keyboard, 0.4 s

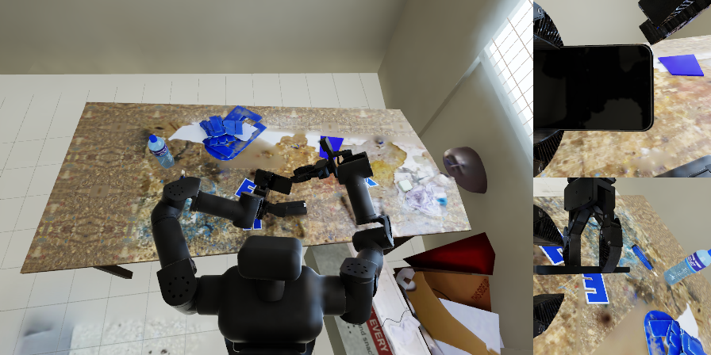R 111 1127 601, -87 49 1, 29 50 81, 51. L 0 1185 608, 29 50 81, -17 86 -47, 79. Camera 1311, -1 88 47, 100 1 0

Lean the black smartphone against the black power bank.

R> a1 x2 L> s1 x40
